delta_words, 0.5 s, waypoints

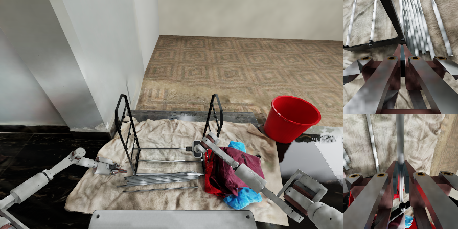R 133 872 567, 2 84 55, 0 -55 84, 9. L -292 956 460, 62 77 17, -4 24 -97, 0. Base. Camera 1029, 0 71 71, 100 0 0

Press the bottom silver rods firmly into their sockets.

R right 0 tipaway 0 close 3 L left 9 up 7 near 4 B500500500
